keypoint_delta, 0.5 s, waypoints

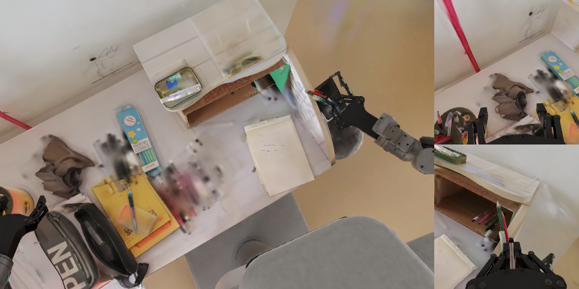R 272 908 284, -79 12 60, 54 -32 78, 6. L -410 838 39, -2 59 81, 100 1 1, 72. Camera 1058, 0 98 19, 100 0 0

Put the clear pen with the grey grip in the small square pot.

R500515501503496504496501495
